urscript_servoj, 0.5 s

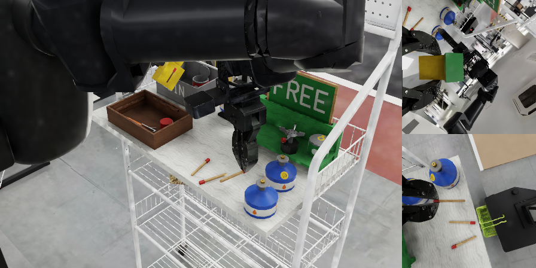R joints 67 -116 -45 -124 19 -6 63, 334 -262 110, 2 -7 -100, 34 94 -6, 8. L joints -46 50 -61 -104 86 34 -50, 325 -44 282, -24 -97 2, -70 19 69, 52. Camera -295 -693 720, 61 55 -57, 67 -75 0
servoj([1.1746, -2.0234, -0.7810, -2.1645, 0.3336, -0.1081, 1.1031]) # right
rq_move(234) # right
servoj([-0.8066, 0.8656, -1.0714, -1.8169, 1.5037, 0.5891, -0.8762]) # left
rq_move(114) # left

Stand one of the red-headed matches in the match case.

servoj([1.0421, -1.7524, -0.8233, -2.2972, 0.4885, -0.3415, 0.9083]) # right
rq_move(255) # right
servoj([-0.8038, 0.8640, -1.0703, -1.8169, 1.5049, 0.5891, -0.8762]) # left
rq_move(224) # left
